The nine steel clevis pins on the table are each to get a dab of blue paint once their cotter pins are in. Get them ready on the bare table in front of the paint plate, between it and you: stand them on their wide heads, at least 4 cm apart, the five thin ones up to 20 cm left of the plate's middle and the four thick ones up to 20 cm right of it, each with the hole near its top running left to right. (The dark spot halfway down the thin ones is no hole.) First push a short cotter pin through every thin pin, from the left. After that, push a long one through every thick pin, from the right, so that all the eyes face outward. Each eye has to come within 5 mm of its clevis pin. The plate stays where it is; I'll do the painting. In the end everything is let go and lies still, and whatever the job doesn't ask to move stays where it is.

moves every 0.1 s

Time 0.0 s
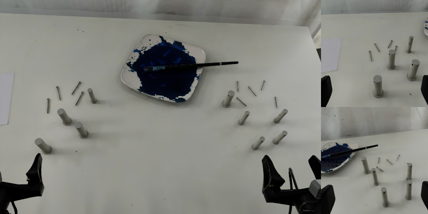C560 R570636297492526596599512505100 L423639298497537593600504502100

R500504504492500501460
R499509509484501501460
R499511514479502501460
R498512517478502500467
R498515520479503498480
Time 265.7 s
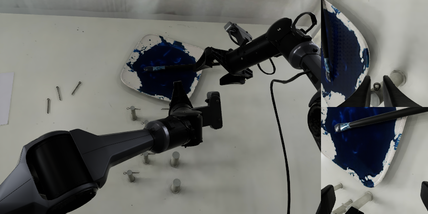C560 R536655364441580512581559500099 L516665342502579562514561422015

L501500500500500500505
hold
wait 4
L497487496499498499506
L492474492498496498506
L479472498496491498500
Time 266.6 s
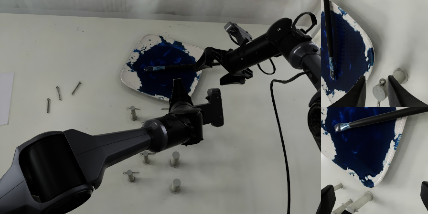C560 R536655364441580512581559500099 L516660341503579562517560422023

L467477505494487498500
L461485510493486498500
R494490490501499500500 L457492513492485498500
R489481481502498500500 L457496513491485498500
R486476477502498499500 L461499511491487498500
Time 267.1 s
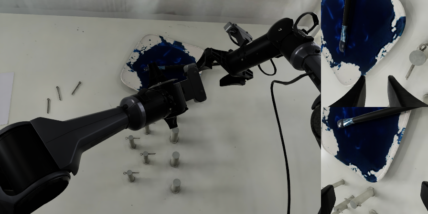C560 R534652361441580512580559501099 L501654347495584555535553422023

R482476472502497499500 L461501511491487498500
R480479468501496498500 L461501511491486497500
R483484469500496497500 L465501510491487497500
R490491480500498498500 L464502511491487497500
R497497490 L463504511491487496500
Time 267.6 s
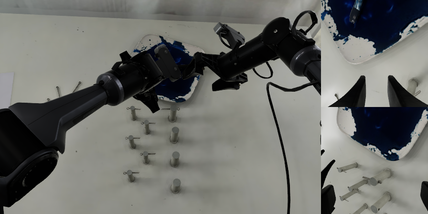C560 R527644351441580510581559506099 L486654354489589544552543426023

R500501496 L466506510491488496500
R501501498 L465509510491487496500
R502500499 L464511510490487495500
R502500499 L468512509490488496500
L467514509490488495500
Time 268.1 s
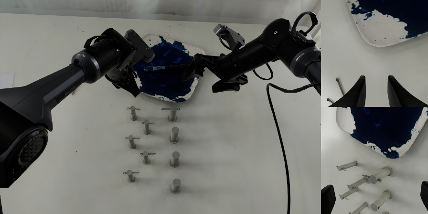C560 R527644350441580509581558506099 L471655361488593533568532434023

L466515509490488494500
L469515508491489494500
L468516509491489493500
L468517510491488493500
L470517509491489493500
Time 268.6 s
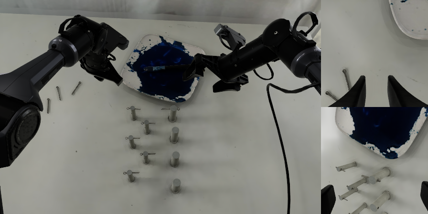C560 R527644350442581510581558506099 L457660367491597523581520445023

L469520509491489492500
L470522508491490492500
L472523508492491492500
L481518504493494494500
L487517502494496495500
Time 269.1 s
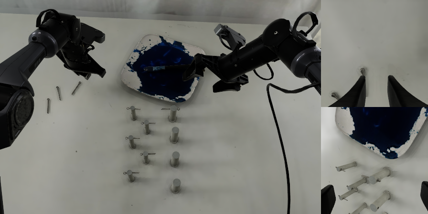C560 R527644350442581510581558506099 L444667372497599514590509457023

L491516500495497495500
L492516500496498496500
L493515499496498496500
L495513499496498497500
L496512499497499497500
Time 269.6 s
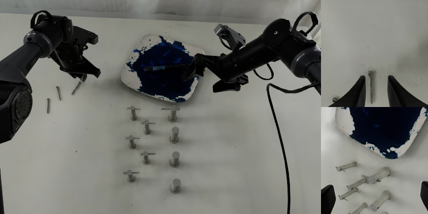C560 R527644350442581510581558506099 L440672373500599511592504460023

L497511499497499497500
L497510499497499497500
L497510499497499497500
L498509499497500498500
L500507498498500498500
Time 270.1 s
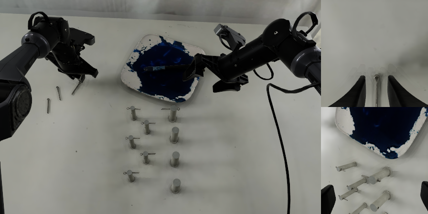C560 R527644350442581510581558506099 L438675374501600509593502462023

L502505497
L502504497
L502504496
L502504496
L502504496
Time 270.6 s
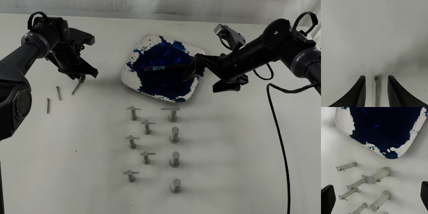C560 R527644350442581510581558506099 L438675374503600509593501462023

L501503496
L500503497
L500502499
hold
hold
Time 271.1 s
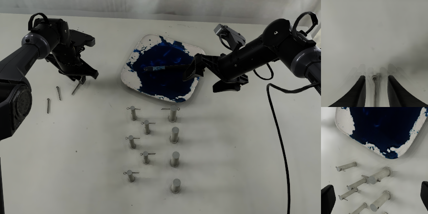C560 R527644350442581510581558506099 L439676373503600508592500462023

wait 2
L499503500500499500500
L498506499500498500500
L498509498
L497509498500497500500
L498509501
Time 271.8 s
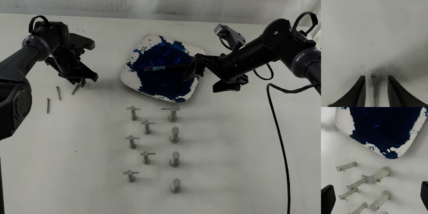C560 R527644350442581510581558506099 L438678372503600506593500463023

L499509503501497500500
L499509503
L499507503
L500504503
L500504503
L499505503
L499505503
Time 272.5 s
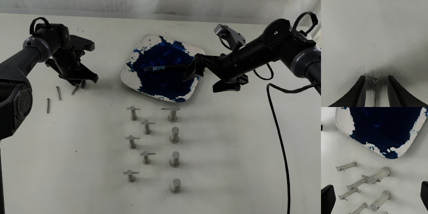C560 R527644350442581510581558506099 L438680372503600506593500464023

L500504503
L500504502501499500495
L500504500501499500495
L499504499500500500495
L499504499499500500495
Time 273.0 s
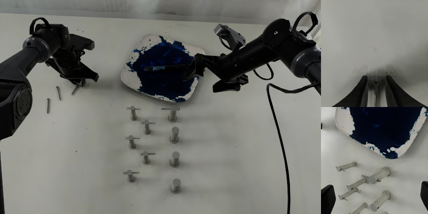C560 R527644350442581510581558506099 L438680373503600509594500465017

L499504498499500500495
L499504498499500501495
L498504498499501501495
L498503498499501501495
L499503498499501501495
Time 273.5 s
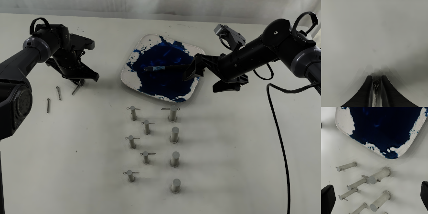C560 R527644350442581510581558506099 L438680373504600509594500465008

L499503498499501501495
L499503498499501501495
L498503498499500501495
L498503498499500501495
L499503498499500500507
L499503498
L499503498
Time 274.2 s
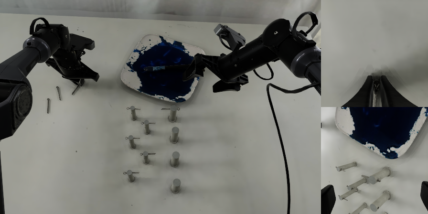C560 R527644350442581510581558506099 L438680373504600509594500465007

L499503498
L499503498
L499503498
L499502498
L499503498
L499503498
L499503498
L499503498
L499502498
L499503498
L501482490500501501500
L503460481500502501500
L512447470501505502500
L522435467504507503500
L535435465507511504500
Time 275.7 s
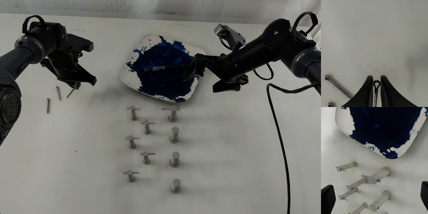C560 R527644350442581510581558506099 L440669363500600508592503461007

L543441462507514505500
L543452466507515505500
L539460472507514504500
L536464475508513504500
L525471484506508502500
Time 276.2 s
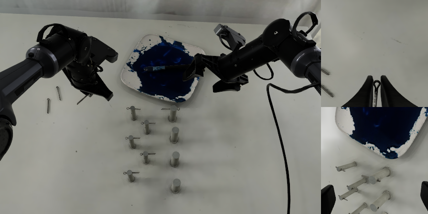C560 R527644350442581510581558506099 L455657349494599514581513443007

L527472485507509502500
L531472483507511502500
L535471480508513502500
L539471480509514502500
L540472480510514501500
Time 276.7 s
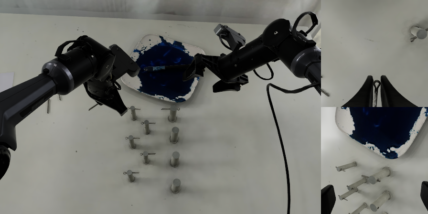C560 R527644350442581510581558506099 L467652341491598520569521431007

L538473483510513501500
L539474483510514500500
L541475483510515500500
L540476484509514500500
L541477484509514499500
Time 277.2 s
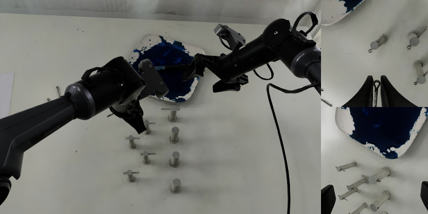C560 R527644350442581510581558506099 L481649332491595530551530419007

L542478484510514499500
L543477485510513498500
L545478485510513497500
L546479486510513497500
L547482486510513497500
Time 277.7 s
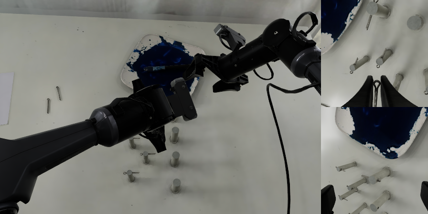C560 R527644350442581510581558506099 L496648325495592540533539414007

L534483491508509497500
L535485492507508497500
L540486491508509497500
L546487489509510497500
L536486490507508496500
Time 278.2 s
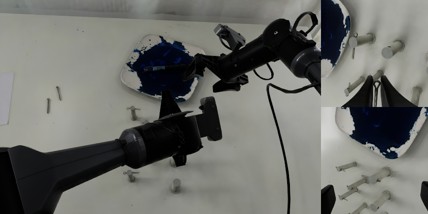C560 R527644350442581510581558506099 L510649320499588548519547414007

L536489492507507496500
L540491493507507496500
L545494494508508496500
L536491494506507496500
L534495498506505496500
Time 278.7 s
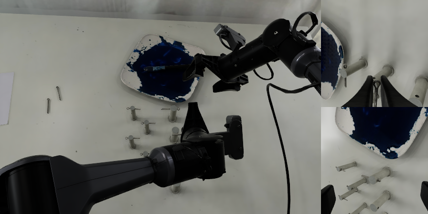C560 R527644350442581510581558506099 L523654317503585553508553416007

L535501502506504496500
L539506504506504497500
L530500502505503496500
L523500505504501496500
L518501509503499496500
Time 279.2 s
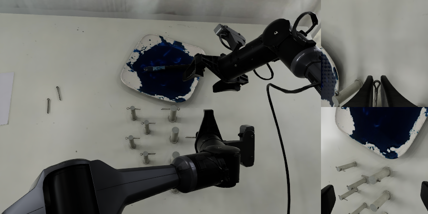C560 R527644350442581510581558506099 L532663319503582557503557418007

L517503511503498497500
L515501510502498497500
L513497509502498496500
L511491508502498496500
L506485508502498495500
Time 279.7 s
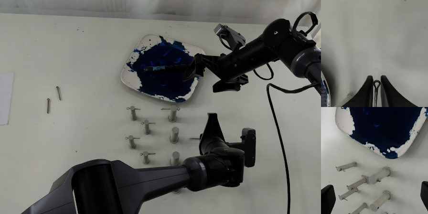C560 R527644350442581510581558506099 L535671321501582557502557418007

L502481508502499495500
L500480508502499495500
L501479506502499495500
L501477505502499495500
L500476505502499494500
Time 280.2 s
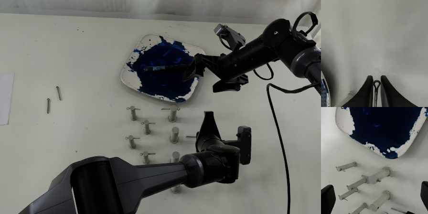C560 R527644350442581510581558506099 L532672323500582557501557418007

L499475505502499494500
L502476504502499494500
L505476503502499494500
L506477502502499494500
L507477502502499494500
